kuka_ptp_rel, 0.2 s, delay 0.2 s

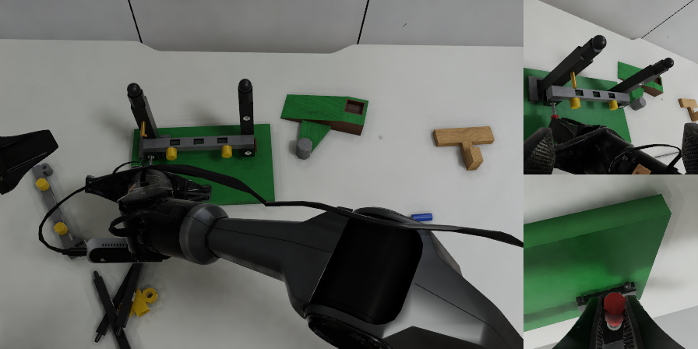R joints 63 139 -98 -56 35 -74, 345 155 53, 63 23 -74, -5 97 26, 10. L joints 29 63 -25 -81 58 66, 275 238 250, 71 -55 -44, -15 -73 67, 69. Camera 11 -14 700, 47 0 -89, 1 -100 0

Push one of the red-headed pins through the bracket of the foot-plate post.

R: PTP_REL {A1 -0.57, A2 0.50, A3 -1.25, A4 0.99, A5 0.05, A6 -1.57}
R: GRIP(0.0)
L: GRIP(69.2)
